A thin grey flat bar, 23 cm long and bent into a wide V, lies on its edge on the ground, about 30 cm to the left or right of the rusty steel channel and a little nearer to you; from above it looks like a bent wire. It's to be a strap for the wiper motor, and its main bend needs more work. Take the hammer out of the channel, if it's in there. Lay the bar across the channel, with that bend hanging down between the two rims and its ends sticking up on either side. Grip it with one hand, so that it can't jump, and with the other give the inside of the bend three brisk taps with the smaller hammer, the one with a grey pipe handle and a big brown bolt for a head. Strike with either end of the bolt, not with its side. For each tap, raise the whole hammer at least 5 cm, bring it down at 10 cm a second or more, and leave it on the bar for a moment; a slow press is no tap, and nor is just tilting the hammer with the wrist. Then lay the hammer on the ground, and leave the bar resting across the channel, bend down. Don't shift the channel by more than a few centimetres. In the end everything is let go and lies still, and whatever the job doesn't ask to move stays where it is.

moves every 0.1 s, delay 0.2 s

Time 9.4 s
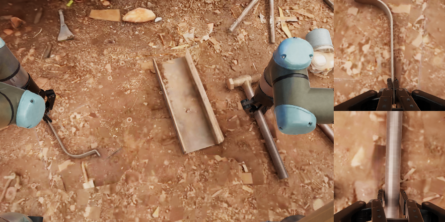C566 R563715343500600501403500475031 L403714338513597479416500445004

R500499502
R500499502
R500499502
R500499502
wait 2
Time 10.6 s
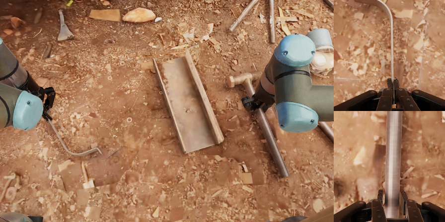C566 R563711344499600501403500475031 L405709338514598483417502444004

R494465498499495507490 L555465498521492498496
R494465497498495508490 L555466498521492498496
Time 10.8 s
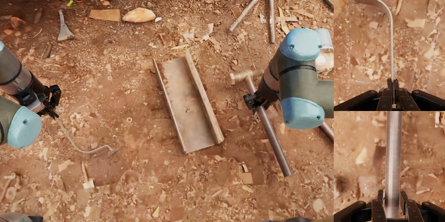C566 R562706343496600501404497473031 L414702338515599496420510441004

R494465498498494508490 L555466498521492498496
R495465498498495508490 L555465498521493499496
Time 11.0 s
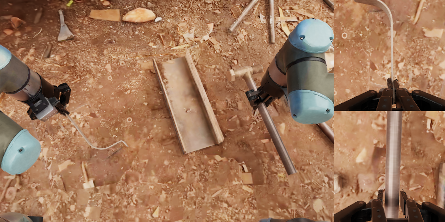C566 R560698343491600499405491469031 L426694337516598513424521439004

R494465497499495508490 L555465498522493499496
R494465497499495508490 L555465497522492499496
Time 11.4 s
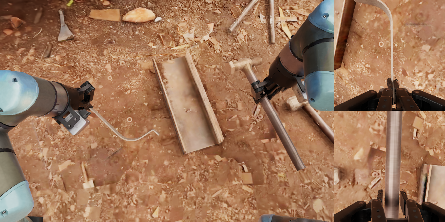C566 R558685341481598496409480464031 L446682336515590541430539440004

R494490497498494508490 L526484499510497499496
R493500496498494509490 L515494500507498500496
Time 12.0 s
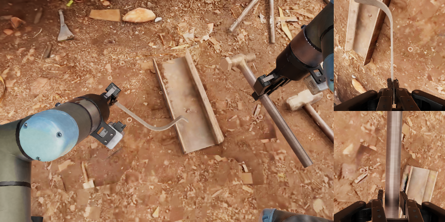C566 R555680340467594490417466455031 L460674335513580559435552444004

R491500496496492511490 L514506500511496499496
R491499496495492511490 L514509499511496500496
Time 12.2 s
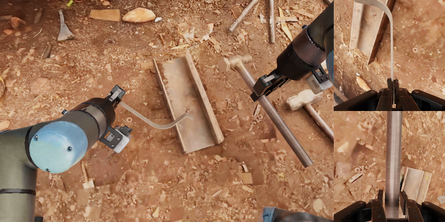C566 R553680339462591486422460452031 L463674335512576564437556446004

R490499495495492511490 L513509500511496499496
R490499495493491510490 L512510499511496500496
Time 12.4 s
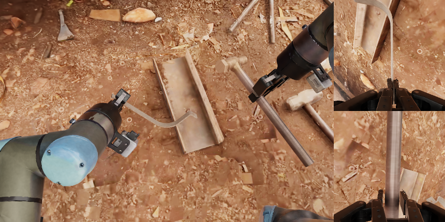C566 R551680338455587480429452449031 L466676335511570571439561449003

R490500494492491510490 L512509500511496499496
R490500494491490510490 L512509499511496500496
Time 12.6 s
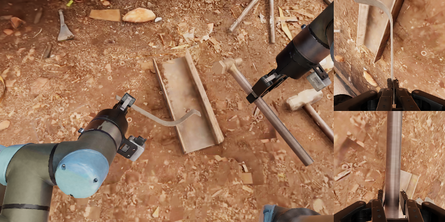C566 R550679338452584476434447447031 L468677335509566574440563451004

R489500493491490510490 L512510500511496499496
R489499494490489510490 L512510500511496500496
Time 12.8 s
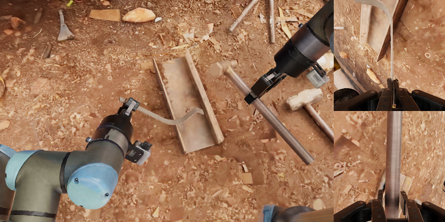C566 R548679337448580469440440447031 L470679335508561579442567454003

R488499494490489509490 L512510500511496499496
R489499494490489509490 L513509499511497499496
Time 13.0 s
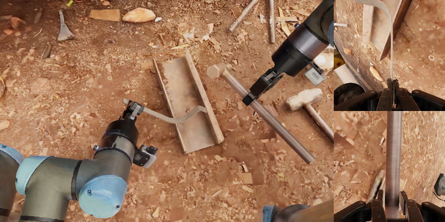C566 R546679335446574461448434446031 L472681335506555583443570457003

R488499493489490509490 L512509499511497499496
R490499493489491508490 L512509499510497500496
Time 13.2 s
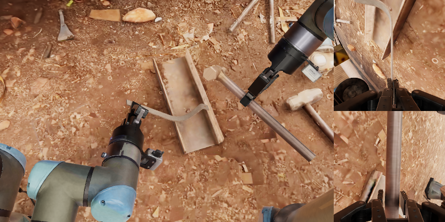C566 R544679334445569453455428447031 L474682335504549587445573461003

R490499493489492506490 L511509500509496500496
R491499494490493504490 L510509499508497499496
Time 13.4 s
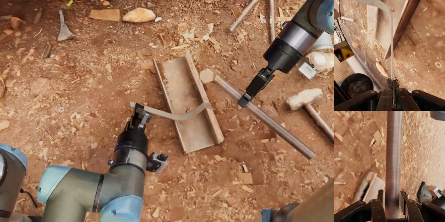C566 R543679333444562445463422450031 L476684335503543590446576465003

R491499494490493503490 L509508500508497499496
R492500495491494502490 L508508499508498499496
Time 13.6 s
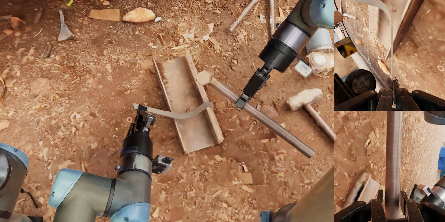C566 R541679332445556438468418453031 L478686335500538592447578468003

R493500495491495501490 L508507500507498500496
R494500496492496501490 L506507499506498500496
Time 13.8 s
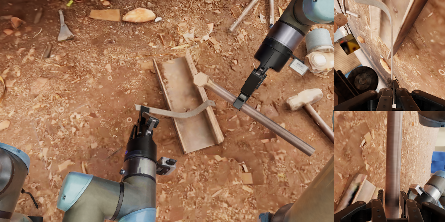C566 R539679331448550431472414458031 L479688335498533595448580471003

R494499496492496500490 L506506500505498500496
R495499496493496500490 L505506499505498499496
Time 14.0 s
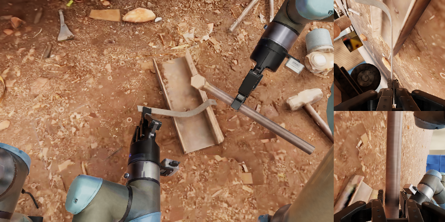C566 R538679331449548428473412461031 L480689335498530595448581474003

R495499496493496500490 L505506500504499499496
R496499496494497500490 L504506499504499499496
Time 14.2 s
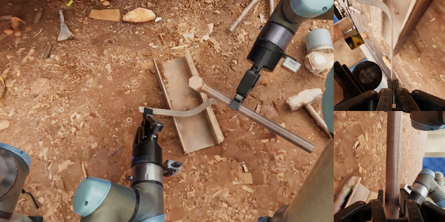C566 R537679330451543424474410465031 L481690335496526596449582476003

R496499496494497500490 L504505500503499500496
R496499497495498499490 L503504499503499500496
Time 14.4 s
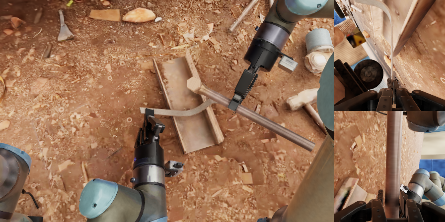C566 R536679330453541422475409467031 L482691335496524597449583477003

R496499497495498500490 L503504500503499500496
R497499497496498500490 L502505500
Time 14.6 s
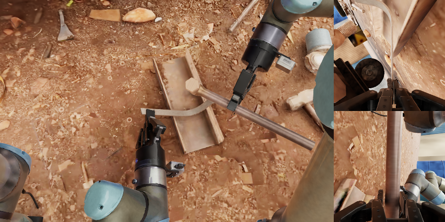C566 R535679329454538420475408470031 L482692335495522597450584478003

R498500497495498500490 L503504500502500500496
R498500498496498499490 L502504500502500500496
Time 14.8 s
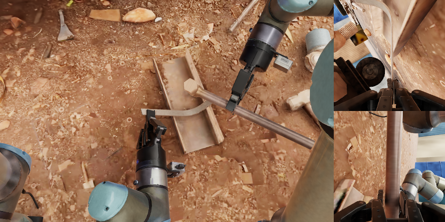C566 R535679329455536418476407472031 L483693335494520598450584480003

R497499498496498499490 L502503500
R497499497497498500490 L502503499502499500496
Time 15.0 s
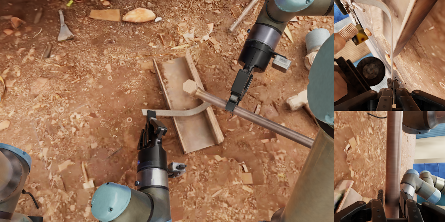C566 R534679329456535417476407474031 L483693335494520598450584480003

R498499497497499500490 L502503499
R499499498497499500490 L502503499
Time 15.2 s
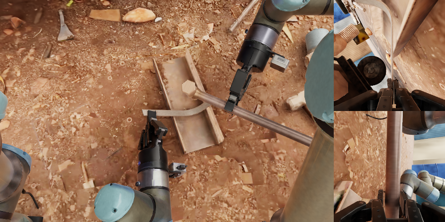C566 R534679328458533416476406475031 L483694335494518598450585481003

R498499498497499500490 L501503500501500500496
R498499498496498500490 L502503500
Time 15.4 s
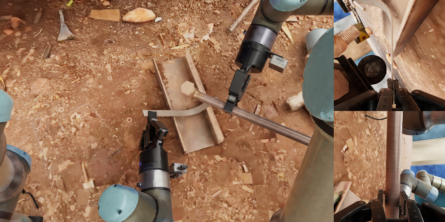C566 R534679328458532415476406476031 L483694335493517598450585481003

R498499498497499500490 L502503500502500500496
R499499498497499500490 L502502500
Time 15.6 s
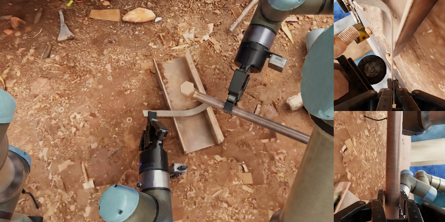C566 R533679328459531414476406478031 L483695335493517598450585482003

R498499498 L501502500502499500496
R498499498497499500490 L502502500
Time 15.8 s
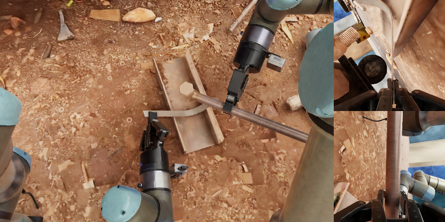C566 R533678328459529413476405479031 L483696335493516599450585483003

R498499498497499500490 L501503500
R498500498496498500490 L501503500501500500496
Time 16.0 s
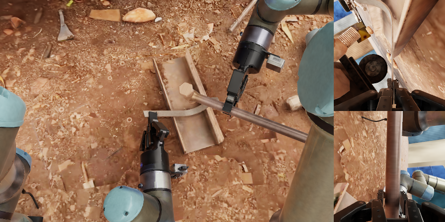C566 R533678328460528413476405480031 L484696335492515599450585483004

R498499498497499500490 L501503500
R498499498497499499490 L502503500502500500496
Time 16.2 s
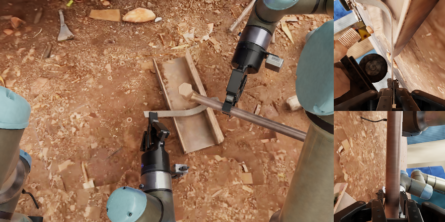C566 R532679327461527412476405482031 L484696335492515599450585483003

R499499497497499499490 L502503500
R499499498 L502502500
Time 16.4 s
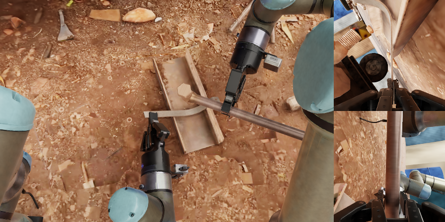C566 R532678327461526411476404483031 L484697335492514599451585484004

hold
hold
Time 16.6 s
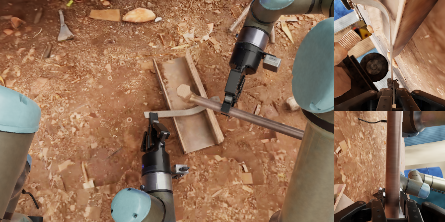C566 R532679327462525411476404484031 L484697335492513599451586485004

hold
hold
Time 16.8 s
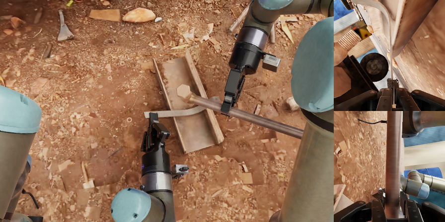C566 R532678327462524411476404484031 L484697335492513599450586485004

hold
hold
hold
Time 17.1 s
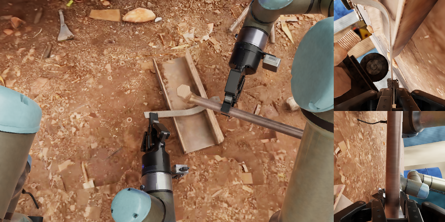C566 R532678327462524411476404485031 L484697335492513599450586485004

R506521503499500501490
R516561507496500502490
R521578507495500503490
R514552503497501502490
